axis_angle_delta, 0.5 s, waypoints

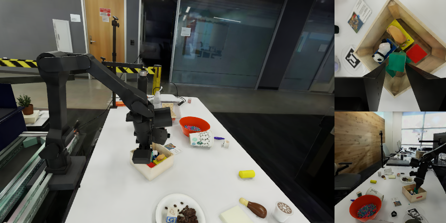R 321 25 71, 18 26 -95, -15 -95 -28, 35. Camera 276 -506 499, 18 89 -41, 98 -15 11

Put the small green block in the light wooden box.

position: 0.0 0.0 4.0; rotation: -0.41 -0.06 0.91 0.7; gripper: 7.6
